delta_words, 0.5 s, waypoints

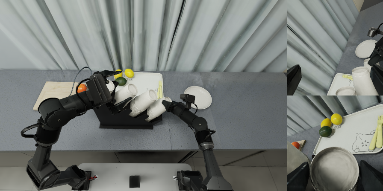R 150 676 414, -51 39 77, 80 55 25, 60. L -59 409 314, 76 23 61, 39 60 -70, 87. Camera 883, 2 83 56, 100 -3 0

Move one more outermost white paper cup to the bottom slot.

R left 2 down 2 near 1 tipaway 0 open 32 L right 0 tipaway 0 open 1
